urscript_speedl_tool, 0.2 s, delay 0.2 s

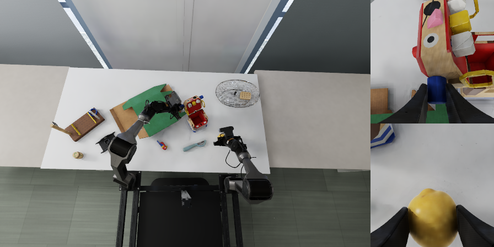R 267 1040 259, -13 89 44, 97 2 24, 49. L 0 947 428, 64 69 35, 47 1 -88, 20. Camera 1108, 3 95 32, 100 -3 0

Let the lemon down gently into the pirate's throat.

speedl(in_tool([0.167, -0.095, -0.033, 0.09, 0.00, -0.20]), a=5) # right
rq_move(157) # right
speedl(in_tool([0.000, 0.000, 0.000, 0.00, 0.00, 0.00]), a=5) # left
rq_move(255) # left
